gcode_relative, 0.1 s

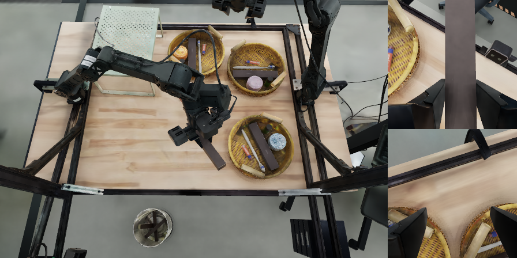R 281 -178 169, 32 -13 -94, -30 -95 3, 63. L -232 -46 163, -52 -26 -81, -52 85 6, 27. Camera -438 -11 854, 34 0 -94, 0 -100 0

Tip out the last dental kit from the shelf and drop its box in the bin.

T1 G91 G1 X0.0 Y0.0 Z0.0 A0.0 B0.0 C0.0 S62.9
T2 G91 G1 X-5.7 Y3.1 Z0.3 A1.3 B0.9 C1.3 S22.4
